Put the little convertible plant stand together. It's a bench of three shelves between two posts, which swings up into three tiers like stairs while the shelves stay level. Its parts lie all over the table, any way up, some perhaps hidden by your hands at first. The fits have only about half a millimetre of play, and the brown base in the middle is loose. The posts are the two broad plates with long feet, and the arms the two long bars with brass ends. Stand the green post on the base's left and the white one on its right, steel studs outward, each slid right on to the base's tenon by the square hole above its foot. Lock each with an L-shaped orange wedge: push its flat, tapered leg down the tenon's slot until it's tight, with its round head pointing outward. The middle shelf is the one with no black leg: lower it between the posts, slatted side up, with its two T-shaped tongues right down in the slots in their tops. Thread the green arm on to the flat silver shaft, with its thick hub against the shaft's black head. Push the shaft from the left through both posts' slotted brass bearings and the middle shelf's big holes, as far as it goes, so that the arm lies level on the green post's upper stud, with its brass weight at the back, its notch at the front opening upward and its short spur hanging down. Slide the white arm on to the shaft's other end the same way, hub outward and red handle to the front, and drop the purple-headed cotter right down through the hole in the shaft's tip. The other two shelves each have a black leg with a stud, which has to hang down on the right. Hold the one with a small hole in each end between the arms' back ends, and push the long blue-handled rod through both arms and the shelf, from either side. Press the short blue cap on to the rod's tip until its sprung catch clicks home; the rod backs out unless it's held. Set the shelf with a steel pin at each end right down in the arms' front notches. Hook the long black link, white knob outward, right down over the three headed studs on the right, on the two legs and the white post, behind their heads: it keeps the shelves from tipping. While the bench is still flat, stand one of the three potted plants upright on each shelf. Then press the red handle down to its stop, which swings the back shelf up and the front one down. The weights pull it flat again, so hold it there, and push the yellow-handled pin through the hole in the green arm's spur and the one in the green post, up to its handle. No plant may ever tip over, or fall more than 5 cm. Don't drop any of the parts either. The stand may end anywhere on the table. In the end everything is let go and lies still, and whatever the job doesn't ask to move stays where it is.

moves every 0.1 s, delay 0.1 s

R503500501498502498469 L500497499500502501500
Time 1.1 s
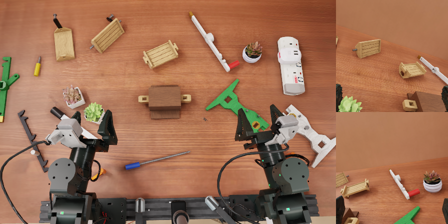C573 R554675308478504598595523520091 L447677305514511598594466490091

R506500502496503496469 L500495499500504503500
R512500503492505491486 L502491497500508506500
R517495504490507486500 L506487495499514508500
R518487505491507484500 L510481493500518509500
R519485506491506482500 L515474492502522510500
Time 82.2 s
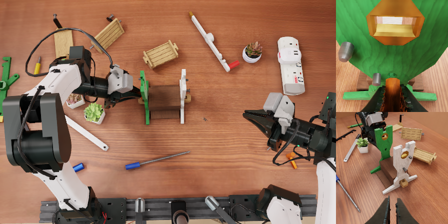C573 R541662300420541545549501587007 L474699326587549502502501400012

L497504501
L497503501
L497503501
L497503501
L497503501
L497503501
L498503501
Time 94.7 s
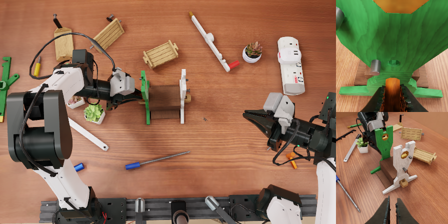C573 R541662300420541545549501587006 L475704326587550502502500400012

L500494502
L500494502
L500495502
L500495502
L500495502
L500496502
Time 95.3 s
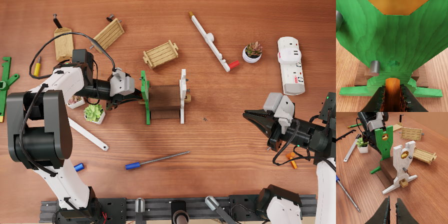C573 R541662300420541545549501587006 L475704326587550502502500400012

L500496502
L500496502
L500496502
L500497502
L500497502
L500497502
L500497502
L500497502
L500497502
L500497501
L500497501
L500498501
L500498501
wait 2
L502502500
L504506499
L504508499
L504510498499500501490
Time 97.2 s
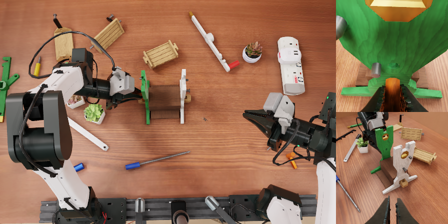C573 R541662300420541545549501587006 L475703327587549503503502400012

L504513495
L503515495
L501522491496501505490
L500529487494502508490
L498537482492502511490
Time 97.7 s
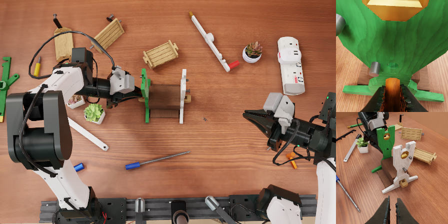C573 R541662300420541545549501587006 L475703328587549504503502400012

L496545478490503514490
L494552473488504517490
L493558469486504520490
L493558469486504520490
L492557469486504519490
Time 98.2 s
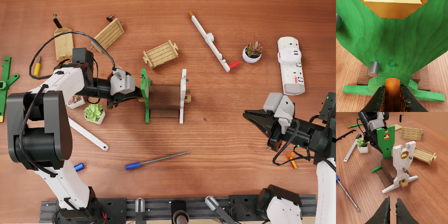C573 R541662300420541545549501587006 L475704328587549504503503400012

L495545476489503514490
L498534483492502510490
L500522489494501505490
L502510494497501501490
L502511494497501501490
L501512494497501502490
L501512494497501502490
L502512494497501502490
L502512494497501502490
L501512494497501502490
L501512494497501502490
L501512494497501502490
L501511494497501502490
L501511494497501501490
L501508496497502501490
L502503499497506501490
L502500502497508501490
L502500502499506501490
L502500501501504501490
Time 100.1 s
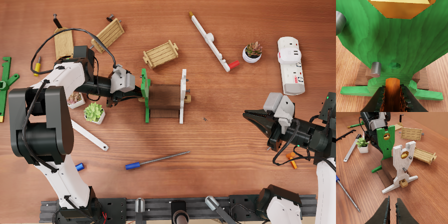C573 R541662300420541545549501587006 L475704328587550499498500400012

L502499501
L502498501
L502498501
L502498501
L501498501
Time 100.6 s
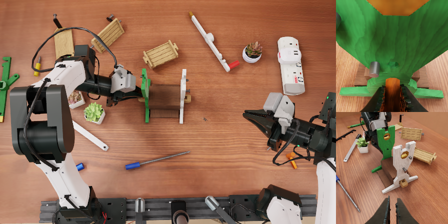C573 R541662300420541545549501587006 L475704328586551497497501400012

L501498501
L501498501
L501499501
L501499501
L501498501
L501499501
L501499501
L501498501
L501499501
L501499501
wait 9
L501500500
L501502500
L501504500
L501506500
L501508499501500500490
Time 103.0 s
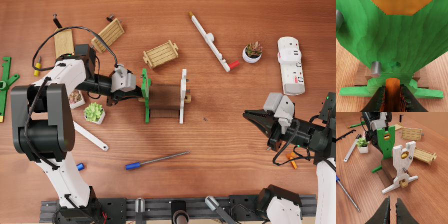C573 R541662300420541545549501587006 L476704328586550497496500400012

L501509499
L498517495498501504490
L495524490496501508490
L492531486494501511490
L490537482493502514490
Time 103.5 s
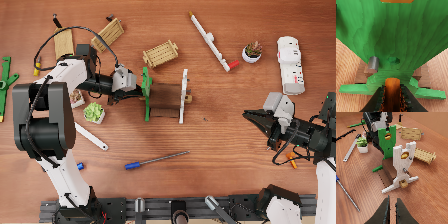C573 R541662300420541545549501587006 L476706329586550497496502400012

L487543478491502516490
L485550473489503520490
L485549473489503519490
L485548474489503519490
L489536480492502514490
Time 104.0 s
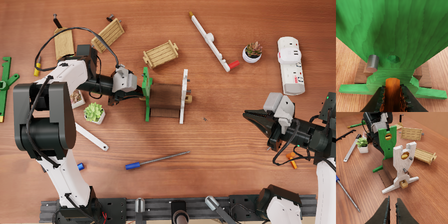C573 R541662300420541545549501587006 L476706329587550497496502400012

L493525486494501510490
L496513491496500505490
L499501496499499501490
L498502496
L498503495
L498503495
L498503495
L498503495
L498503495
L498503495
L498503495
L499502497498501502490
L500501499499503501490
L501500502500504501490
L501500502501503501490
L501500501502502501490
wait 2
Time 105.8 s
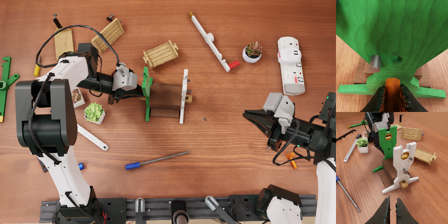C573 R541662300420541545549501587006 L476706329586550494493500400012

hold
L501502500
L501503500
L499511496499502504490
L497518493498503507490
L495526489496503510490
L492534485495504513490
L490541481493505516490
L487549477491505519490
L488547477491505518490
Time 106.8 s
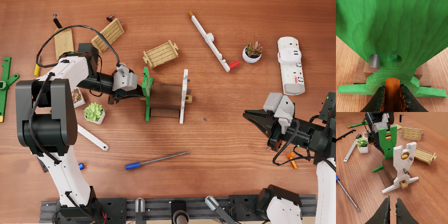C573 R541662300420541545549501587006 L476706330586550494493501400012

L488547477491505518490
L491535483493504514490
L495523489496502509490
L498511495498501505490
L502500499500500500490
L501501499
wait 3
L501502499
L501502499
hold
L501502499
L502501499500501501490
L502501500
L500510496498503505490
L497520492497503508490
L493530488495504512490
L490539482493504516490
L486548477491505519490
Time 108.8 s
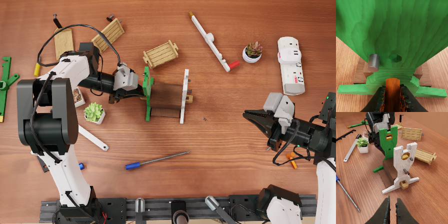C573 R541662300420541545549501587006 L477706330586550493492501400012

L483557471489506522490
L483556471489506522490
L483556471489506522490
L488542479492504517490
L493527486494503511490
L497513493497501505490
L501499499500500500490
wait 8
R500500500500500500533 L501501498500500501518
R500500500500500500533 L500501499500500501518
R500500500500500500515 L500501498499500501513
L495502499
L495502500
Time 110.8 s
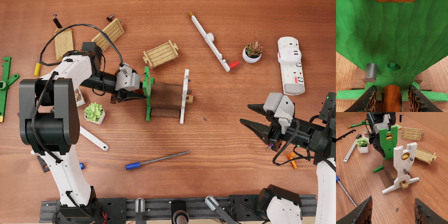C573 R541662300420541545549501587039 L478706329586550492490502400028

L495502500
R501501500 L492501501
R501502501500500499500 L490501503500497501500
R504504501497501497500 L485497504
R507505500494502494500 L477492504
R511506500492504491500 L471481504502497501500
R515505503493504488500 L468474505506496501500
R516506503492505488500 L468467504508496502500
R515506503494504489500 L474468504510497502500
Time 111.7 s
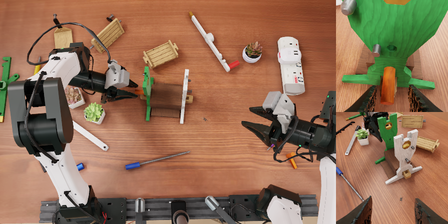C573 R544665299425551542553508585039 L469700329587548495496497400028

R514507501493503489500 L478465498509494502500
R514509500491503488500 L479465488505490501500
R514511500490503487500 L479463479501487499500
R517512500489504485500 L482465472498484498500
R519513499488505485500 L485469467496482496500
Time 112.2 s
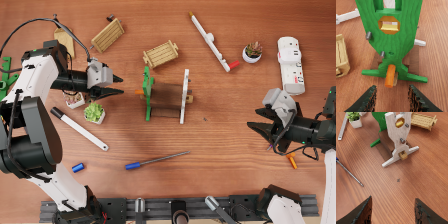C573 R549669298434565537557511581039 L462686326587549510508507401028

R517512499488505486500 L489475469495483496500
R517513498488505486500 L489476470495482496500
R518513498487506486500 L489476469495481495500
R517512499488505487500 L490479471495482495500
R518512499487505486500 L491478471495482495500
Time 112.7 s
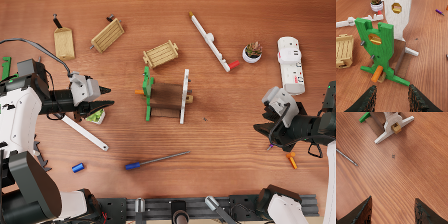C573 R555675297448580529564514576039 L457674313584546529530506405028

R519512498486506486500 L490479469494481494500
R518511498488506487500 L491481471494482494500
R519512498487506485500 L493483468495481493500
R521513498485507484500 L494485465495479492500
R518510499488506486500 L496490472495483493500
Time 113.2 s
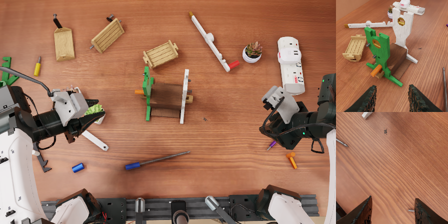C573 R561680296462591516571517569039 L454664301577542549552503415028

R520511498487506485500 L499495479497487494500
R522512498486507483500 L501502482496489494500
R525515498483508481500 L501504487496492496500
R527516497482508480500 L501501493498496499500
R528515497482508479500 L500503497497498499500
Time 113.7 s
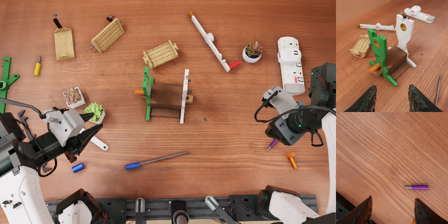C573 R569688294481598496579518558039 L454661295571539558562504421028

R528514497483508479500 L499504498497498498500
R528514498483508479500 L499504498497498498500
R529514498483508478500 L499504498497498498500
R529514498483508478500 L499504499497498499500
R529514497483507478500 L499504499497498499500
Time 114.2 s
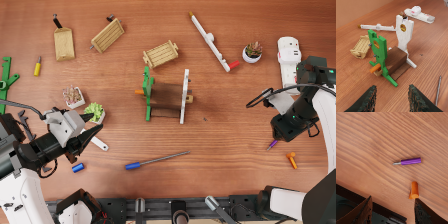C573 R577695291500596472588513546039 L454661295571539558562503422028

R529517494485507480500 L499504499497498499500
R527519492487506482500 L499504499
R524518490489505484500 L499505499
R521518488490504487500 L499504499
R515512489492502490500 L499503499
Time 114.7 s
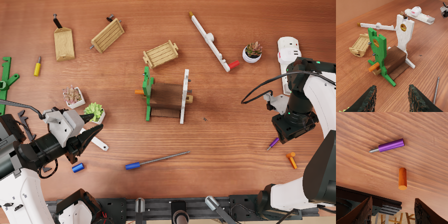C573 R584702289512590459592506539039 L454661295571540558563500422028

R513511490494501492500
R512511491495501494500
R511512490495501495500
R510511490495501495500
R509510490495500495500
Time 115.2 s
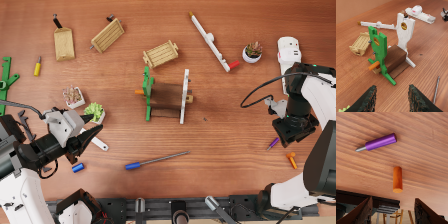C573 R586705287515588455593503537039 L454662295571540558564500423028

R509509490495500495500
R507506494497500496500
R506503497498500497500
R505502498
R505502498498500498500
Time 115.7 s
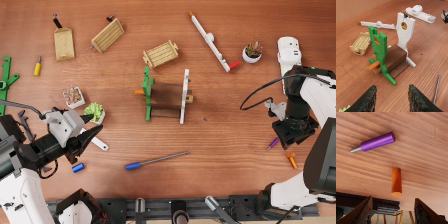C573 R587707286516588455593502537039 L454662295571540558563501423028

R505502498498500498500
R505502498498500498500
R505502498498500498500
R505502498498499498500
R504501498
R503501499
R502501499
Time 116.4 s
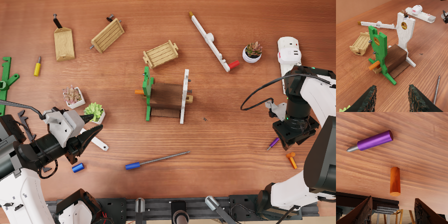C573 R588707286517587453593501537039 L454662295571540558563501423028

hold
hold
hold
hold
R500503497
R501505496
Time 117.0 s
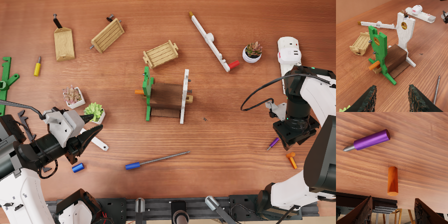C573 R588708286518587453593501538039 L454662295571540558563501423028

R502506494
R502506495
R502506494
R502506495
R501504496
